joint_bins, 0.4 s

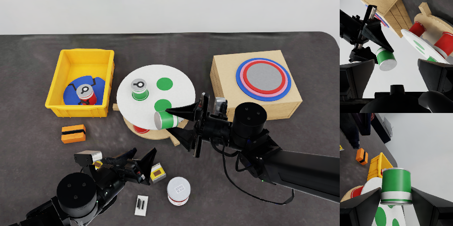R joints 29 92 37 50 -39 112, 315 -1 189, 35 93 -10, 47 -8 88, 43. L joints -52 57 17 27 -14 -46, 239 61 170, 76 -60 -23, 33 67 -67, 69. Camera 6 -3 734, 51 0 -86, -1 -100 -1

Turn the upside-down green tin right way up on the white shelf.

135 124 149 80 163 73 0 144 127 153 61 146 85 205
